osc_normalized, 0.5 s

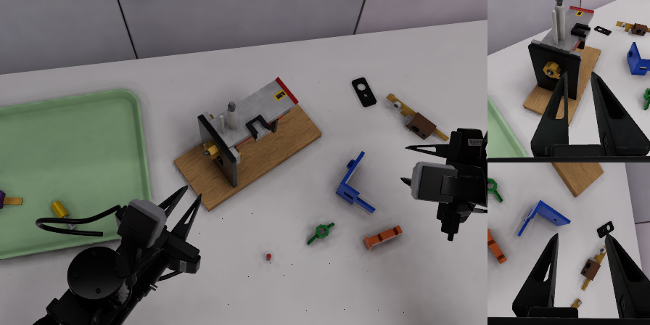R 312 -218 191, 54 55 -64, 83 -23 51, 39. L 304 88 188, 77 -61 -20, -63 -78 -1, 19. Camera 71 47 912, 36 -5 -93, -14 -99 0

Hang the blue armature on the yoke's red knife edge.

[0.059, 0.044, -0.097, -0.371, 0.027, 0.158, 0.15, -0.002, 0.092, 0.035, -0.028, -0.031, 0.019, 0.57]
